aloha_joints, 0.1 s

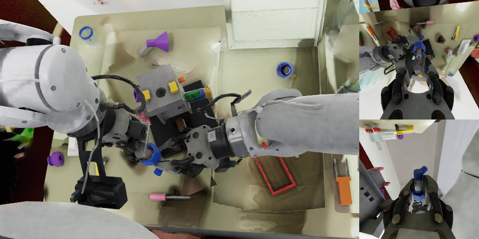R joints -3 -55 -45 -90 136 26 43, 259 17 148, -27 94 -20, -96 -26 5, 20. L joints -52 -77 43 -122 73 -37 10, 263 33 250, -3 -14 -99, 0 99 -14, 25. Camera 105 -205 847, 31 25 -92, 11 -97 -23
[-0.913, -1.347, 0.748, -2.131, 1.278, -0.640, 0.181, 0.20, -0.052, -0.965, -0.788, -1.569, 2.369, 0.457, 0.757, 0.16]

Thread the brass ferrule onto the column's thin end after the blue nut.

[-0.914, -1.347, 0.746, -2.132, 1.278, -0.640, 0.183, 0.20, -0.053, -0.963, -0.791, -1.568, 2.369, 0.457, 0.749, 0.00]
